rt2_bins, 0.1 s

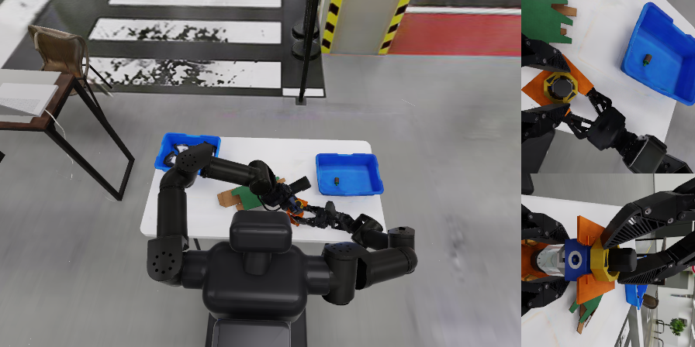R 368 -156 76, 31 89 -33, 94 -33 0, 44. L 365 -159 166, 21 -45 -87, -91 -40 -1, 47. Camera -150 -28 1323, 50 3 -86, 5 -100 -1

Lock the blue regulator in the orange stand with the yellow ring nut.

0 128 129 129 128 128 128 255 128 128 129 128 128 114 246
